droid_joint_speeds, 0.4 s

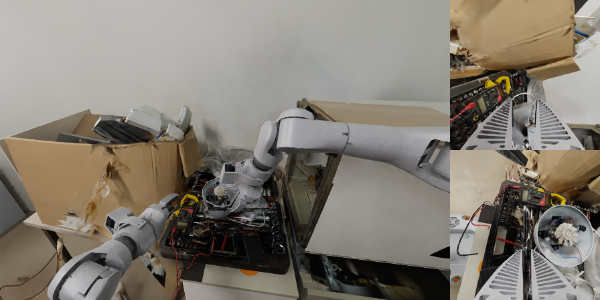R joints 31 -41 -85 -118 32 -68 40, 523 0 152, 23 29 -93, 97 2 24, 13. L joints 84 3 -12 -142 -92 24 36, 518 209 179, 92 -17 -35, 29 -32 90, 44. Base. Camera 45 31 644, 88 0 -47, 0 -100 1

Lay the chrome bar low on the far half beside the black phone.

[0.04, 0.33, 0.12, 0.15, -0.05, -0.23, -0.21, 1.00, -0.09, -0.31, 0.28, -0.02, 0.00, -0.23, 0.15, 0.63, 0.000, 0.000, 0.000]
